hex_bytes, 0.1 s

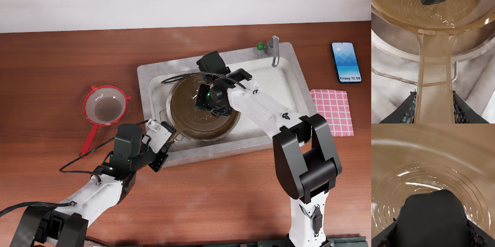R 64 850 405, -16 95 25, 96 21 -20, 47. L -58 839 288, 54 62 57, 72 0 -69, 24. Camera 909, -1 93 38, 100 1 0

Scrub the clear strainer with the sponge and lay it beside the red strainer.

7A07C37EE80580A810EFA800800800800800800FFF
